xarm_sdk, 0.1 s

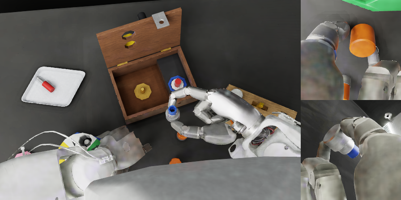R 348 -25 229, -1 95 -31, -100 0 5, 25, tips -46 -81 195, -45 -113 195, -22 -77 97, -3 -81 92, 17 -86 82. L 297 76 16, 1 4 -100, 71 -70 -2, 35, tips -45 80 196, -43 123 196, -17 81 98, 1 83 91, 21 85 83. Camera 196 38 899, 27 -3 -96, -10 -99 0
right.set_servo_cartesian([348.3, -24.7, 229.3, 171.3, 71.6, -98.5])
right.set_gripper_position(224)
right.move_thumb(-46.3, -81.0, 195.0)
right.move_index(-44.8, -113.1, 195.1)
right.move_middle(-22.0, -77.0, 96.6)
right.move_ring(-2.7, -80.8, 91.5)
right.move_little(17.0, -86.2, 82.5)
left.set_servo_cartesian([297.1, 76.0, 16.1, -178.8, -2.2, 45.3])
left.set_gripper_position(305)
left.move_thumb(-45.1, 79.7, 195.6)
left.move_index(-43.2, 122.6, 195.6)
left.move_middle(-17.5, 80.6, 98.2)
left.move_ring(1.0, 82.6, 91.3)
left.move_little(21.3, 84.9, 83.4)

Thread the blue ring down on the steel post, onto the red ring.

right.set_servo_cartesian([348.2, -24.6, 229.4, 171.1, 71.6, -98.6])
right.set_gripper_position(0)
right.move_index(-44.8, -113.0, 195.0)
right.move_ring(-2.8, -80.8, 91.4)
left.set_servo_cartesian([296.9, 75.5, 23.7, -178.9, -2.2, 45.3])
left.set_gripper_position(334)
left.move_thumb(-44.7, 80.4, 195.4)
left.move_index(-43.0, 122.1, 195.5)
left.move_middle(-17.5, 80.6, 98.1)
